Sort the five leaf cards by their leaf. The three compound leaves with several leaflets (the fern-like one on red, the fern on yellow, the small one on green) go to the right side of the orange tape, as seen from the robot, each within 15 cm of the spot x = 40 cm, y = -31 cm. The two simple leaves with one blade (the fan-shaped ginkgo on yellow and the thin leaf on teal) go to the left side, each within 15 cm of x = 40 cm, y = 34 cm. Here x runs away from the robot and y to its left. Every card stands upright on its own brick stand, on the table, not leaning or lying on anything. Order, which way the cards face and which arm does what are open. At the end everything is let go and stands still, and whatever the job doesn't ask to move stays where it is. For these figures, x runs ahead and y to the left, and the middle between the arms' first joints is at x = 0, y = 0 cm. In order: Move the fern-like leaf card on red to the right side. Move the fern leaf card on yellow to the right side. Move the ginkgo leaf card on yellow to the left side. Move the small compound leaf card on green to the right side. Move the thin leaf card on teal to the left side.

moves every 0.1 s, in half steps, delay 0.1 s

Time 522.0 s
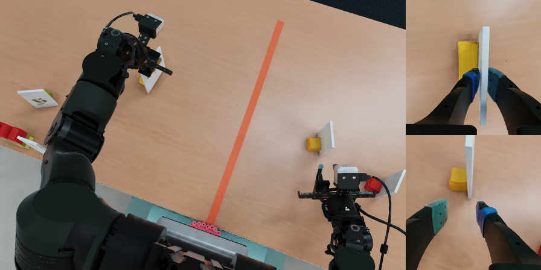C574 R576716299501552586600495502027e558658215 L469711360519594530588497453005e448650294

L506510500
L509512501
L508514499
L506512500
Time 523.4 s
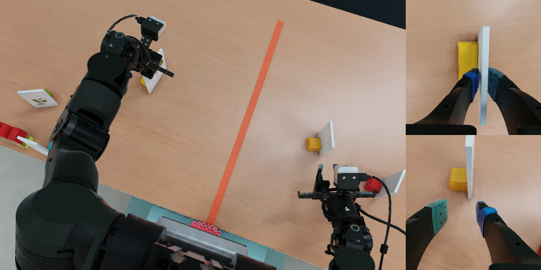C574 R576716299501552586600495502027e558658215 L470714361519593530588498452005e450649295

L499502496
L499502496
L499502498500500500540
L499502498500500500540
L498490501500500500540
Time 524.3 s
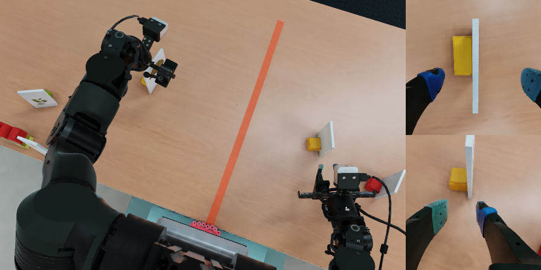C574 R576716299501552586600495502027e558658215 L471711358519594527587497452084e448650294

L492424503
L485440505506496498500
L478456510506494500500
L455474515509488501500
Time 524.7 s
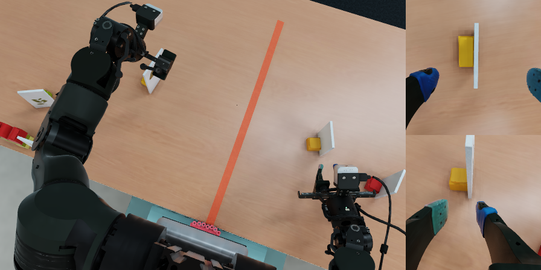C574 R576716299501552586600495502027e558658215 L469699358519594530588497453092e442650292

L439484521510484499500
L424490518510482499500
L422492514510482499500
L418496507511482501500
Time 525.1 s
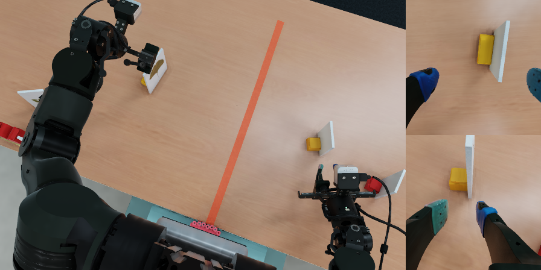C574 R576716299501552586600495502027e558658215 L458697361517592536592498462092e437649290

L420496502511482501500
L420498495511482501500
L424496494513482500500
L422500488511482501500
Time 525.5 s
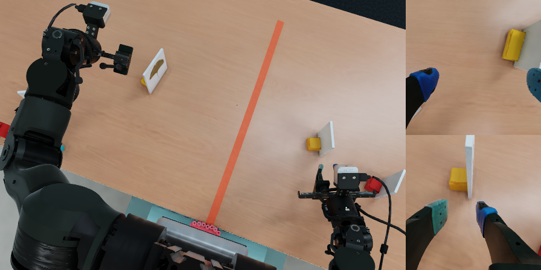C574 R576716299501552586600495502027e558658215 L443698360512589543596500473092e430648285

L423500486511482501500
L427500483511482501500
L428500480511484501500
L433500478511486501500
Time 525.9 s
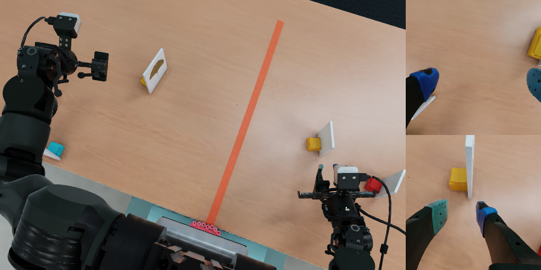C574 R576716299501552586600495502027e558658215 L429699356508586550599500485092e424648278

L436500479510486503500
L443500481509486501500
L447500480509486501500
L449498481509488501500
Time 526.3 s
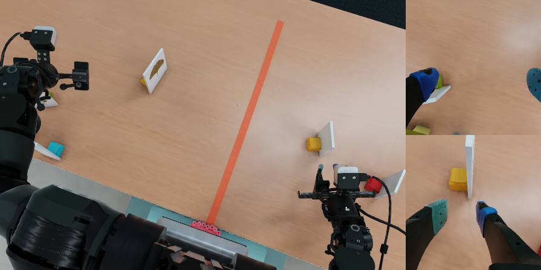C574 R576716299501552586600495502027e558658215 L418702351503584554600500495092e420647271

L452498483509490501500
L457496485509490501500
L458498483507490502500
L463500485507492502500
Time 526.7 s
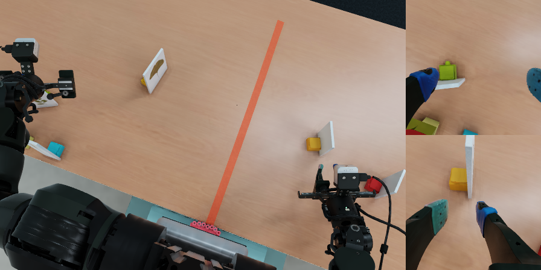C574 R576716299501552586600495502027e558658215 L409703347498581558600501503092e418646266

L465500484506492500500
L468500486506492500500
L470502487504492501500
L485500492
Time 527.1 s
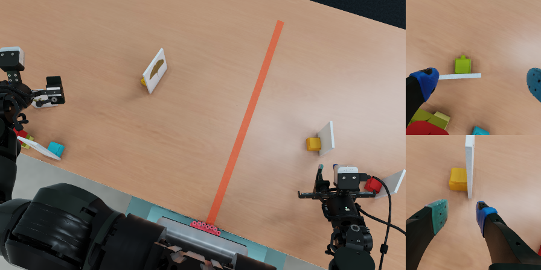C574 R576716299501552586600495502027e558658215 L402704343494579561600501509092e417646262

L486498496504496499500
L486496496506496500500
L485498492
L487498494
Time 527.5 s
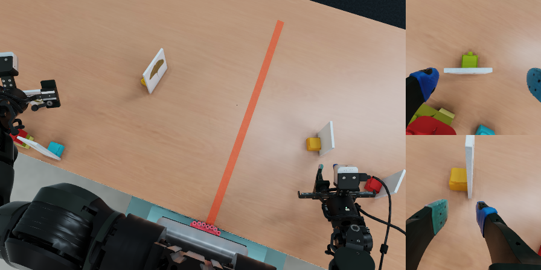C574 R576716299501552586600495502027e558658215 L399704341492579561599501512092e417646261

L487498498504498499500
L487498498
L489496498
L490496497
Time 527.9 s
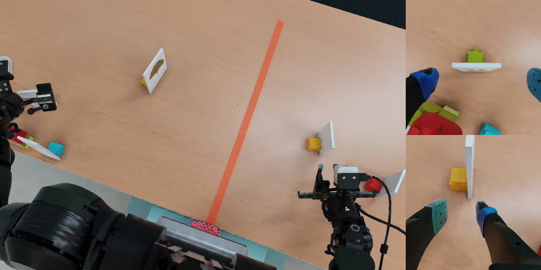C574 R576716299501552586600495502027e558658215 L397705339492578562599500513092e417646260

L494496500
L497494503
L500494506
L500494506
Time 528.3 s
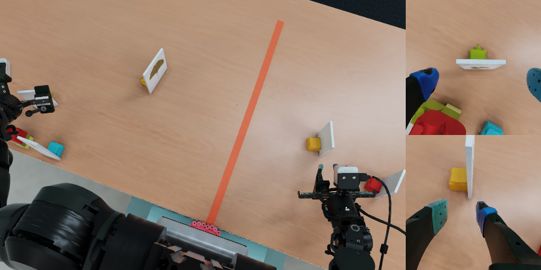C574 R576716299501552586600495502027e558658215 L396705338492578562599500513092e417646259

L500494506
L500492506
L500494506
L500496506
L501496504
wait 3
R500500500500500500540 L499508504501498502494
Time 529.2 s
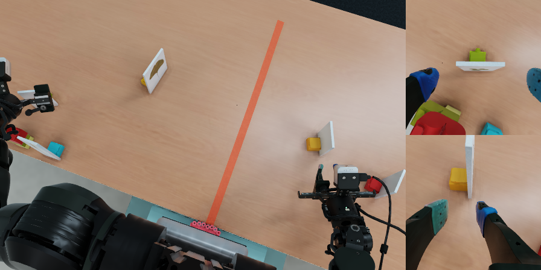C574 R576716299501552586600495502027e558658215 L396705339492578562599500513092e417646260

R500500500500500500540 L498516507500498500494
R500500500500500500540 L496534514500500500489
R500498500500500500531 L495550516500500500489
R500492500500500500518 L498546513499498498489
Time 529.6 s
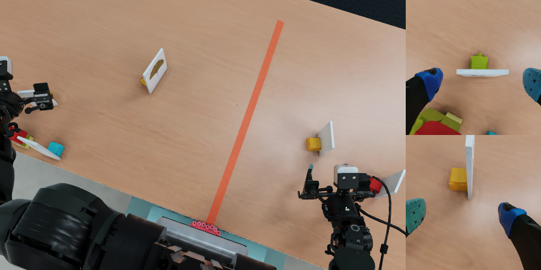C574 R576716299501552586600495502079e558658215 L395708342491577564599501513081e418647263

R500486500500500500506 L499534509497498499489
R502472499 L499518504498500501489
R503460501501498497500 L502508499500500500489
R496456501504490494500 L503504497499500498489
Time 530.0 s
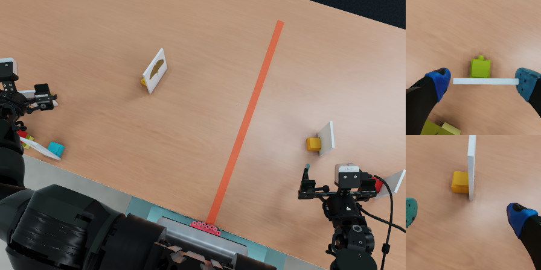C574 R575712299500552586600495502091e558657212 L395713344491577563599501513063e421649268

R490460501506486492500 L503500497499500498489
R474472498505482490500 L503490497498500501489
R460482499506478487500 L501478497498500501494
R448488501508474487500 L508464499505510503494
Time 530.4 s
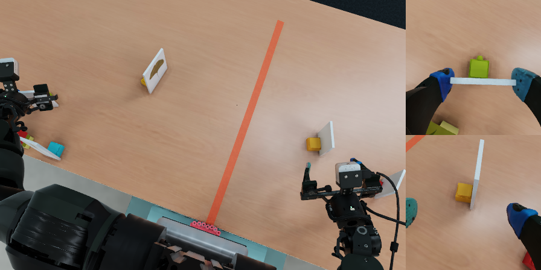C574 R573706299496549587599489511091e560655210 L396713343492577563599500513059e420649267

R441492501508472487500 L512452498509516508494
R442490503508472485500 L535458492511524509504
R442490505508472485500 L554464490514530510500
R441490507510472486500 L563470487516532509500
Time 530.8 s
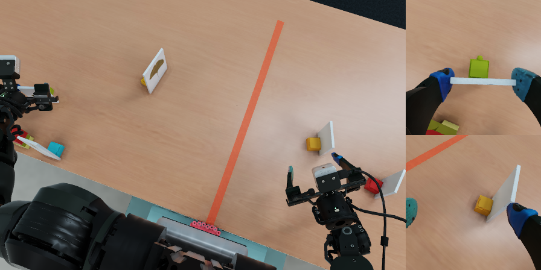C574 R561704299483545588593478529091e561654209 L401704343497573569600504500059e417646260

R440490510509472484500 L565470486516532509500
R442486516509472484500 L570476483516532509500
R443484519512470485500 L570476483516532509500
R446486521512472485500 L570478483514530510500
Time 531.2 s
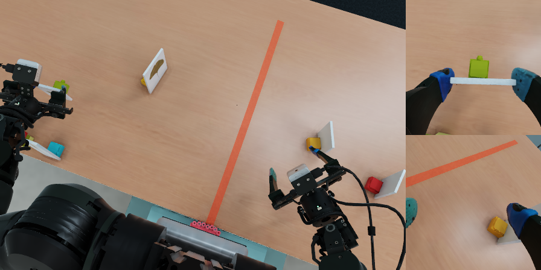C574 R548703301469542585581464547091e561655211 L416698340511563577596514476059e415643252

R446486521510472486500 L569478485516530509500
R444484523510472486500 L571480484515532508500
R443484526512472485500 L572484482513532508500
R442486528510472486500 L574486481514532510500
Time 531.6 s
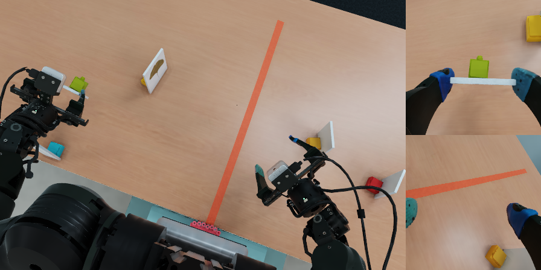C574 R539701304460541582568454557091e562656215 L428693339522556580588523460059e414642249

R444486528510470486500 L574486481515532508500
R447486531510472486500 L574488481515530508500
R450488532509472484500 L572490482515530508500
R451492531508474485500 L574492481515532508500
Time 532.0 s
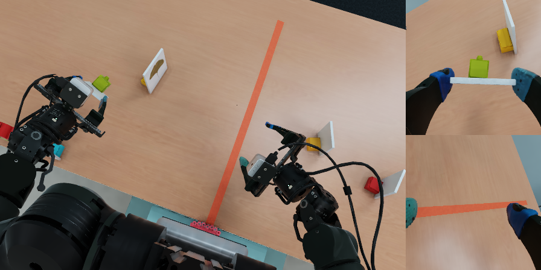C574 R528699309448541575550443565091e562657222 L442690336536549579575535444059e414641247

R456492532508474487500 L573492484516532509500
R458492531508474487500 L575490485516532509500
R462492530508476487500 L576488487516532509500
R465492529506478487500 L574492488515532508500
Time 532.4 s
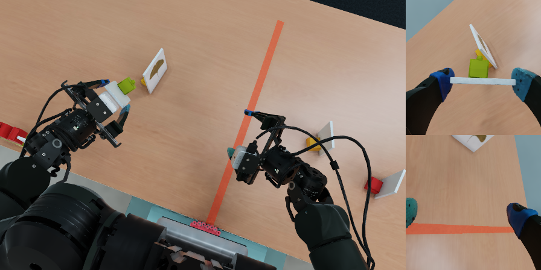C574 R519697315439542567531435569091e562659231 L457689332550545574558546433059e414641249

R467494528506480487500 L572494488517530507500
R470494529507480489500 L566496488515528508500
R472494529505480490500 L564496489513528508500
R475496527504482488500 L558496491513526508500
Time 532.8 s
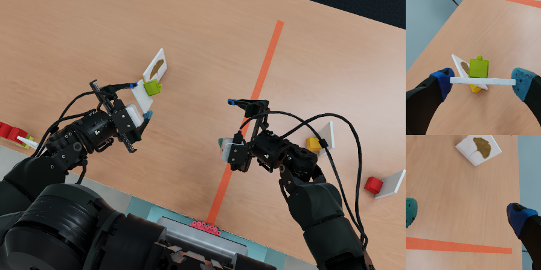C574 R512696320433544560516430569091e561658240 L471689329562541567541556428059e415643252

R477496527505484490500 L554496490513524506500
R477496525506484492500 L550498491512522504500
R479496524503486490500 L550500491512520504500
R481500524502492493500 L545504491510518505500
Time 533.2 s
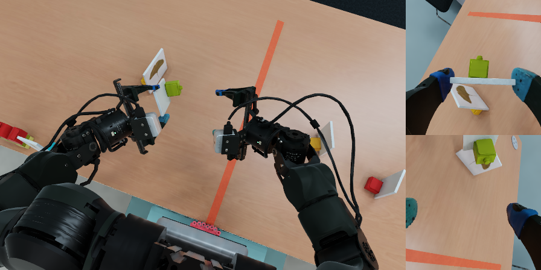C574 R507695324430546554503427568091e559657248 L481688327571539559525565428059e417646256

R482502521 L541506490508518504500
R482510517 L538504493508516504500
R482510517 L536506494508516504500
R484510516 L535506492506516504500
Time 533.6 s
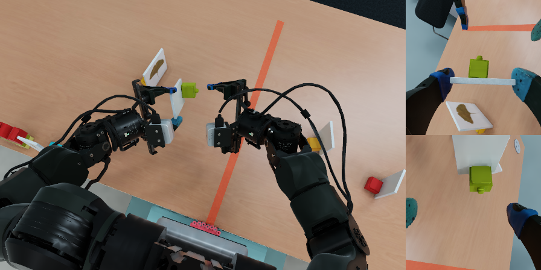C574 R503696328429548552500427568091e556657252 L489689326576537553514570430059e419648260

R486510513 L532506493506514504500
R492508509 L520504495504508501500
R494506508 L516504497503506501500
R495504510 L518506496503506503500
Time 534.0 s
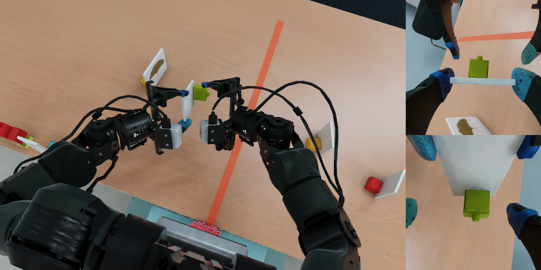C574 R501698330429548552500427568091e553657255 L494690325580537548507573432059e421650262

R491504510 L520502495503506501500
R494502506 L511504496
R496504506 L510504499501504502500
R496504508 L512506498
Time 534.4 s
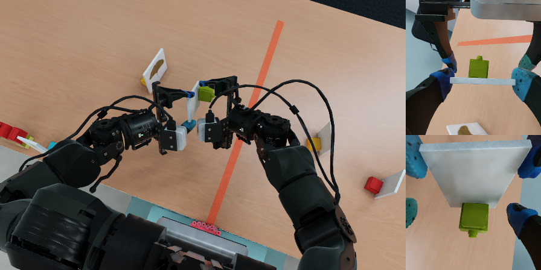C574 R499699331429548552500427568091e551657256 L497690324581537546504574433059e422651263

R494504506 L516504497502504499500
R496502506 L511504496
R497500505e504492511 L506504498
R499498504e507492508
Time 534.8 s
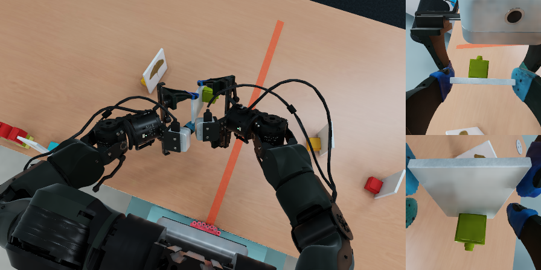C574 R498700331429548552501427568091e550657257 L499691324581538544502574433059e423652264

R503500503
R508502504
R505500503
R505500503
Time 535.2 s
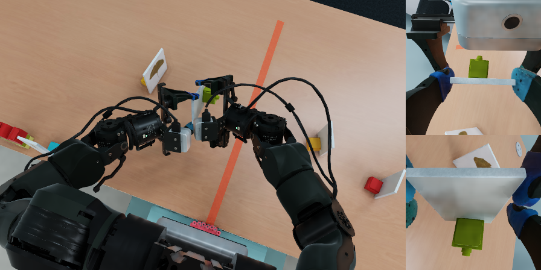C574 R497700331429548551500427568091e551656258 L499691323582538544502574433059e423652264

R503500503
hold
hold
hold
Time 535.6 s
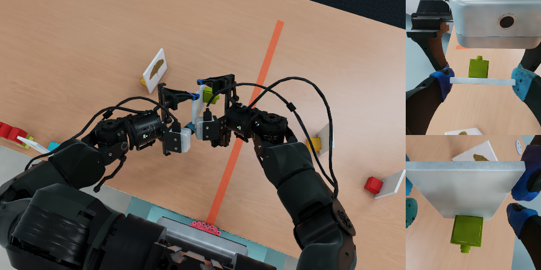C574 R498700332429548552500427568091e551656258 L499691323582537544502574433059e423652264

hold
R498500501500498500460
R498502501502498499460
R498500501502500499460
R495502497500500500460
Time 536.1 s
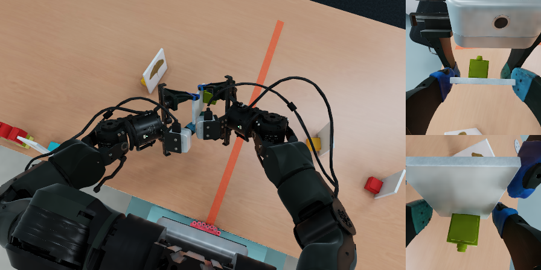C574 R499700333429548552500426567059e551656259 L500691323582538544502574433059e423652264

R497502497500498500460
R497502497498498501460
hold
R497500499
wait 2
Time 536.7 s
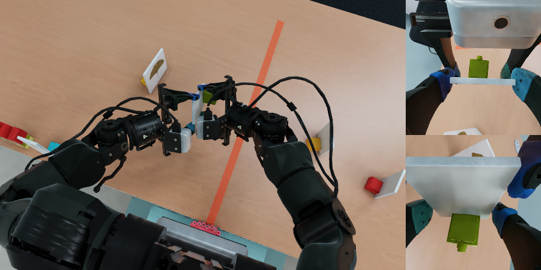C574 R498700333429548552500426567059e551656259 L499691323582538544502574433059e423652264

hold
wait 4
L500500500501500502524
L498500501501500502524
R508496499 L492496496500500500516
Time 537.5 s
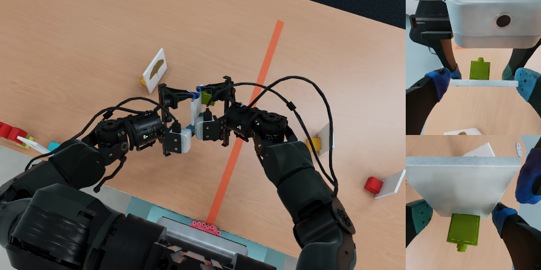C574 R497700332428548550499427568059e551656259 L500691323582538544502574433074e423652263

R520492495 L485494492
R529488486502506499490 L467488484
R537486479501508502490 L454482476
R539494466497518510490 L453484480498496501500
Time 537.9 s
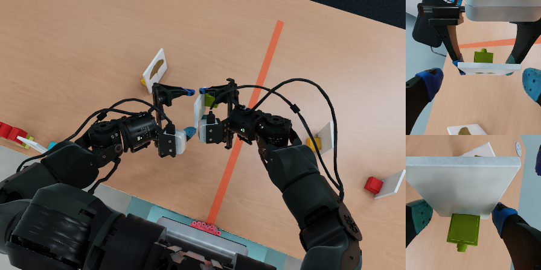C574 R500698329428548551499426568059e554656255 L496688322582537545503575434083e420649262

R539504459494526515490 L462490488496492499500
R538514449491528518490 L465496508492480494500
R542514450493532517490 L464500525490470491500
R549514452492532515490 L458502533490466489500
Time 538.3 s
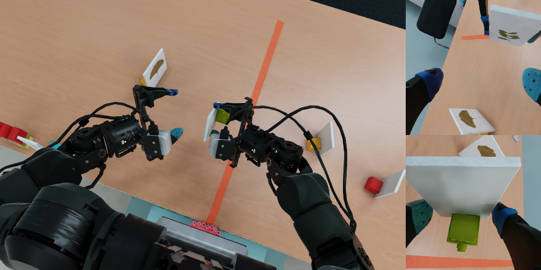C574 R507699321433544560518431570059e558659243 L488686322578535552512572432083e416644259

R549516452491532516490 L456504532487464487500
R553514457493532517490 L449506530485462488500
R553516457493532517490 L450506526487462487500
R558518459492532515490 L448506522488462489500
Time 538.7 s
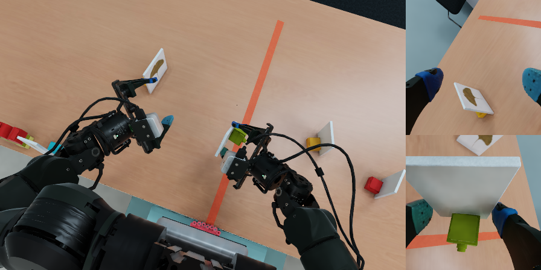C574 R516702311441540571541439568059e560660229 L480685329566532568537565433083e416645255

R557516462492530515490 L448506520487462487500
R560516465492530513490 L446502516487464487500
R561516469490530514490 L445502512487464487500
R562516472492530515490 L445502506489464487500e513508464
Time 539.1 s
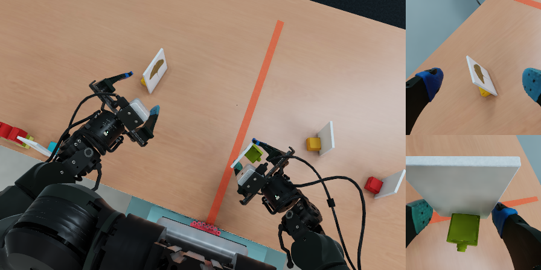C574 R526706304452538579561450561059e560658219 L469685333549533581559555441083e417646250

R565518474492530515490 L446502502489464485500e515510463
R568522475490530514490 L445502500487462486500
R571524478489530512490 L444500498487464487500
R573520484491530511490 L445500493489464487500
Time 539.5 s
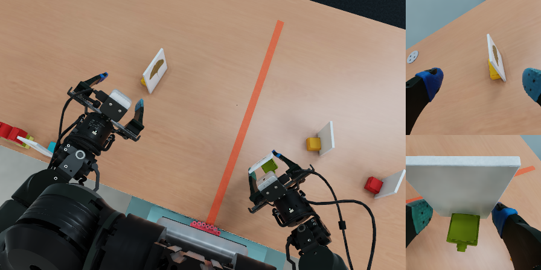C574 R536708299463537585578462550059e560657214 L457685334530535589578544456083e420647244

R573520486491530511490 L444502490489464487500
R572520488491530511490 L444502485487464486500
R568520489491528511490 L446502484487464487500
R565520493491526511490 L447500482489464487500
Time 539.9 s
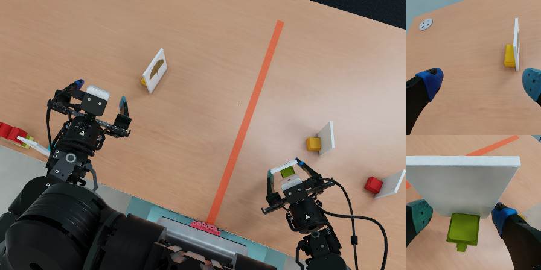C574 R549711297477539589590473535059e559656212 L446685333510540591591533476083e422648238

R560518497491526511490 L447502480489464485500
R557516500491524511490 L446502478487464487500
R556514504493522511490 L447500476487464487500
R555512507494522508490 L449500473489464485500
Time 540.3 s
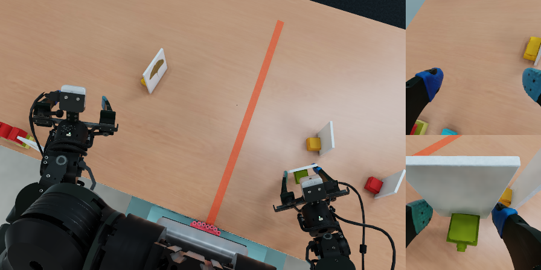C574 R559715297487542590596484522059e559657212 L435685329490548587597523499083e425648234

R553510507494522508490 L449500473489464487500
R549510507492520509490 L451500472489464487500
R547508507494518508490 L452500470489464487500
R543508509496516508490 L454500469489464487500
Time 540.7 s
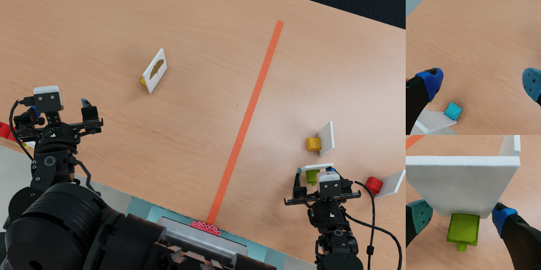C574 R568717298495545589599492509059e558658214 L424685324473556578596514523083e427649231

R543508509494516506490 L454500469489466487500e527518493
R541508509494516506490 L459498472491468486500e532522495
R539504508496516506490 L462498475494470487500
R534506507496514506490 L465496478494472489500
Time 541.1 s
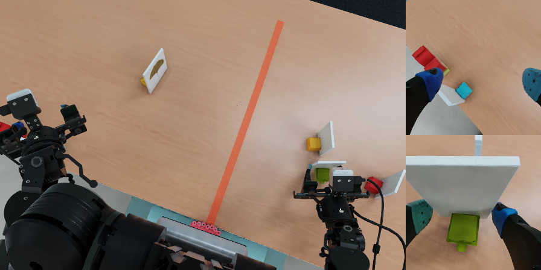C574 R574719300501548588600498500059e559659217 L415686317461565565589508546083e432652230

R534508507497512505490 L467498477492474490500
R527512506499508503490 L470498479492476490500e527524512
R520516504 L470500481493476492500e534530514
R513518502 L475506483495476491500
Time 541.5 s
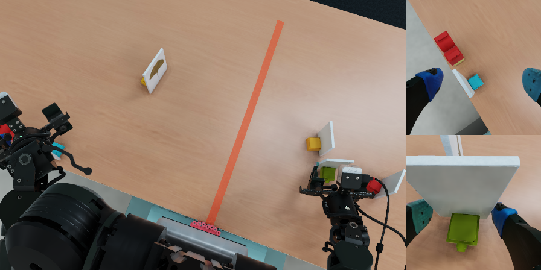C574 R579721301505549587600501493059e558659220 L408686312454571554579505561083e434654231

R506520500 L478510484495480491500
R504514499 L485508488496488495500e523518513
R506512500 L489510493497492497500e532524514
R506512500 L496516495498492494500
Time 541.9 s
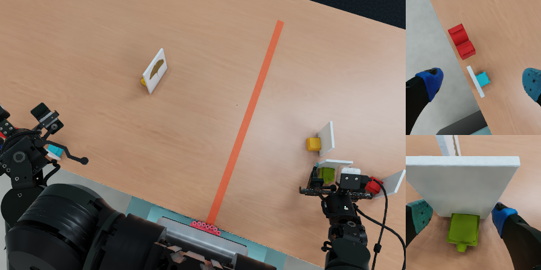C574 R579724301505549587600502493059e558660224 L404687310451574546571504570083e438658233

R506512500 L494516494496492495500
R504512499 L496516493497494497500
R505514496 L497516497e529516511
R502518493493500498490 L497518497e534516512
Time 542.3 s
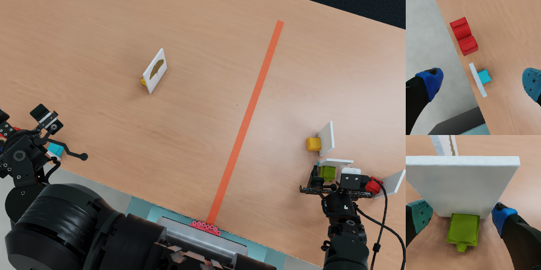C574 R580724302506546588600501493059e558661226 L403689309450575543568503573083e441660235

R501520491493500498490 L500516500
R501520489494500500490 L497508499
R501520489491500499490
R500520487489500499490
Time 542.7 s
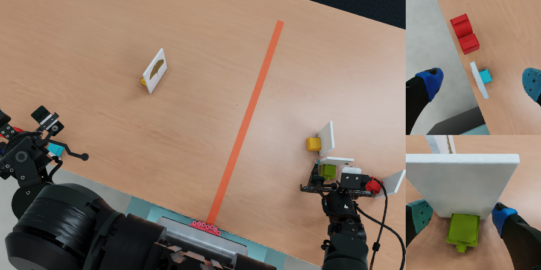C574 R580724303506545589600501493059e558661228 L403692308451576542567503574083e445662236

R500518487489500499490
R500518487489500499490
R500518487491500499490
R499518485491500499490
